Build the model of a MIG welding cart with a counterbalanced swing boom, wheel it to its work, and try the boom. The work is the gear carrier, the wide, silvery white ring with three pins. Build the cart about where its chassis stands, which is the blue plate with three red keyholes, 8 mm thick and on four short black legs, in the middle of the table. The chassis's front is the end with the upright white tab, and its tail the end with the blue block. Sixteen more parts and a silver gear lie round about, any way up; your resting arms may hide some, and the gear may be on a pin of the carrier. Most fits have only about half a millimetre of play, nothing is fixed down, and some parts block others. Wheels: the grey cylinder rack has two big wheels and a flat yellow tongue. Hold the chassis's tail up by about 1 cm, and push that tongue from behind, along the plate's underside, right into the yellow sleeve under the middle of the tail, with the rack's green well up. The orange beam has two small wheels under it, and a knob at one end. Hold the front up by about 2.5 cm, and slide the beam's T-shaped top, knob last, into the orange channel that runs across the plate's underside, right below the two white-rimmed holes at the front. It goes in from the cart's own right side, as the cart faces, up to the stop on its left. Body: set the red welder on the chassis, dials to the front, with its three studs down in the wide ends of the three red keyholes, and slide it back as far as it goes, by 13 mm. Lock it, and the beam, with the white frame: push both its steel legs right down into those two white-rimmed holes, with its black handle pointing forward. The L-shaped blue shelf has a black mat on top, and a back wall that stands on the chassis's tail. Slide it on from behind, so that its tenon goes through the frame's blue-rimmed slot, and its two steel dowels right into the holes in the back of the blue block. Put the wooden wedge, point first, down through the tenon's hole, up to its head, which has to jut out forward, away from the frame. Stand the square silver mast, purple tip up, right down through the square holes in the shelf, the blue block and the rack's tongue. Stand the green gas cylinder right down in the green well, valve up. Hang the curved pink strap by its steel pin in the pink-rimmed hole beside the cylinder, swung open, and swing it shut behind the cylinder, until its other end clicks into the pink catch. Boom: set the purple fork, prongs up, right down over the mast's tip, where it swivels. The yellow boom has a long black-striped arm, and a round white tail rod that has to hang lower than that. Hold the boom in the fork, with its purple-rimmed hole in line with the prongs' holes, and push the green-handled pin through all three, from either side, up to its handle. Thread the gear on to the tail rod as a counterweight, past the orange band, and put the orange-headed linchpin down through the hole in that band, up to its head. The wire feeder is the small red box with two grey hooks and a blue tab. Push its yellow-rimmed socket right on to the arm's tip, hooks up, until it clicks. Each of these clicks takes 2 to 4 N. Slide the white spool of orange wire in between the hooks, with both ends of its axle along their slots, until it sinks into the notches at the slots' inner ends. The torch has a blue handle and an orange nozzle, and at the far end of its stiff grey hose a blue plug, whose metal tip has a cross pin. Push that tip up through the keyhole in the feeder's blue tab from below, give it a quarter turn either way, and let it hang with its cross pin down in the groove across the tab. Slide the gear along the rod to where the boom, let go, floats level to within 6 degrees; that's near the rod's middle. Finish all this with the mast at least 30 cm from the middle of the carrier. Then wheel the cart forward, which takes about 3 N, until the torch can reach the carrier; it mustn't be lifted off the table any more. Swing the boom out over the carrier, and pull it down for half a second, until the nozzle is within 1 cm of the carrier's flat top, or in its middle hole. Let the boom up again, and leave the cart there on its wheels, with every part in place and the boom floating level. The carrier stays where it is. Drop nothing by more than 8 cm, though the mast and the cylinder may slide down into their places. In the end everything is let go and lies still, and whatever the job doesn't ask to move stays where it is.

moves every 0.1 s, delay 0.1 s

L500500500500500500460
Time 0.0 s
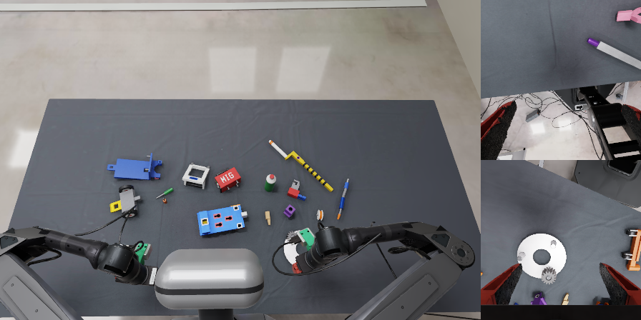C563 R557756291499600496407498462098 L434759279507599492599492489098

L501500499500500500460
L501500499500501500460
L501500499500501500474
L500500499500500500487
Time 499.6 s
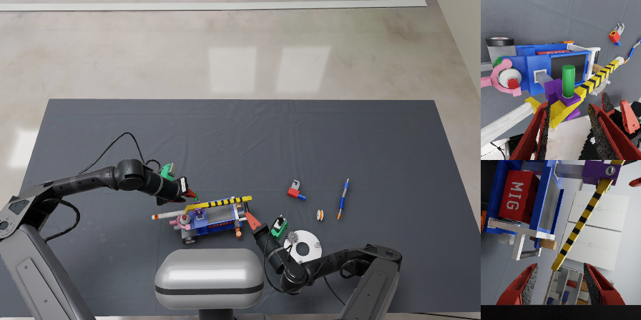C563 R511755327454535581471407524058 L466738336551586505584449520035

R516505500496500495508
R515506499495500494508
R515506499495500494505
R515505499495500494500
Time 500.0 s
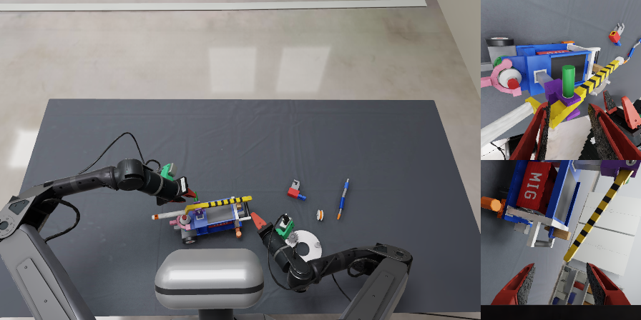C563 R516757327456544578464412529065 L466738336551586505584449520035

R516505499495500494500
R513503500496500496500
R513504500496500495500
R513506499495500495500
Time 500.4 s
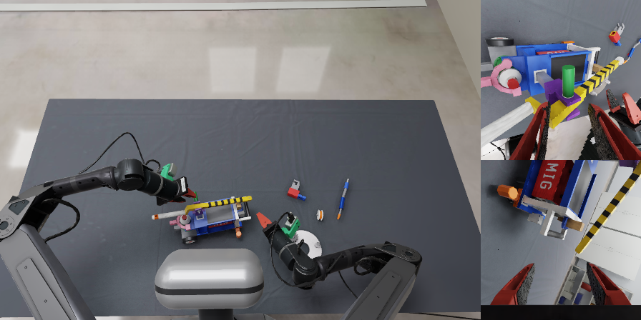C563 R521759327460552575458416535065 L466738336551586505584449520035

R514506498495500495500
R516506499495501494500
R515506499494501494500
R509503499496500496500
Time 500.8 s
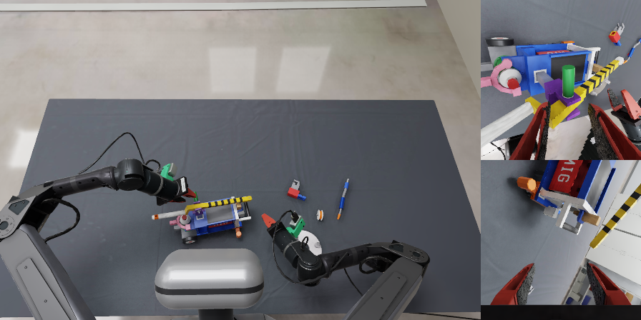C563 R526762326464560571452423541065 L466738336551586505584449520035

R510503500496500496500
R513507499495500495500
R515507500494501494500
R516508500493502494500
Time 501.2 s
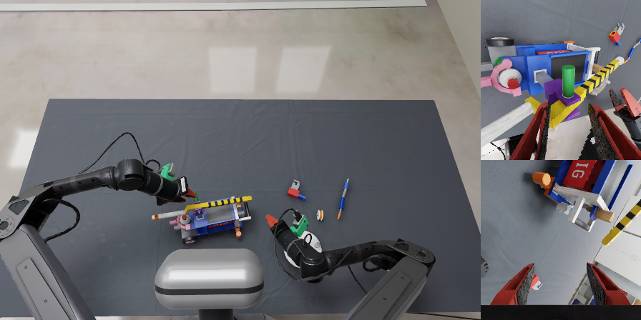C563 R530764325468567567447429546065 L466738336551586505584449520035

R513506501495501495500
R514507500494501495500
R515509499493502495500
R516508501493502494500
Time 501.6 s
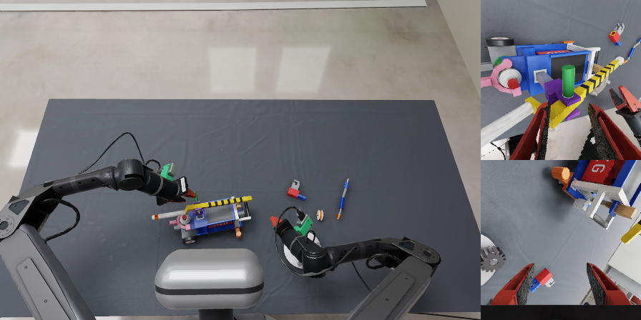C563 R535767325473575561443437553065 L466738336551586505584449520035

R516508500492501494500
R512505501495501496500
R512506501495502496500
R513509499492502495500
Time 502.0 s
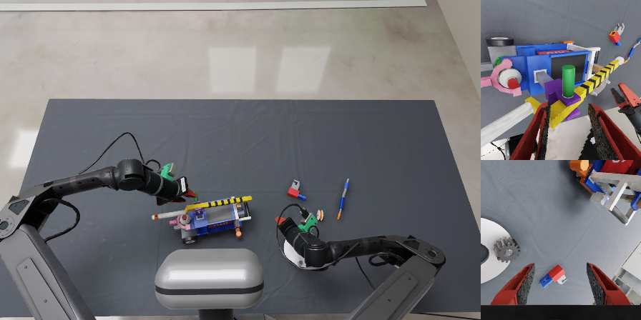C563 R540770324479581554440446559065 L466738336551586505584449520035

R514509500491502495500
R514508501492502495500
R514509500491503495500
R513510500490503495500
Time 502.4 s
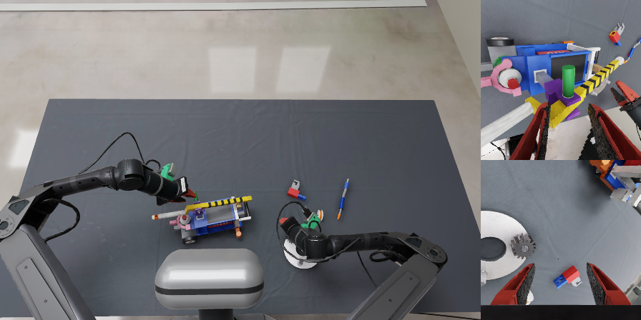C563 R544774324486589544438457566065 L466738336551586505584449520035

R512510500491502496500
R510508500492502496500
R508508499492502497500
R506508500492502497500
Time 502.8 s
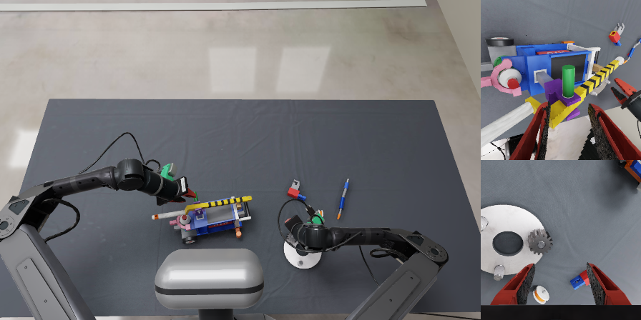C563 R549777323492594534438468572065 L466738336551586505584449520035

R505508499492502498500
R504507499493502498500
R504506499493502498500
R502504500495501499500
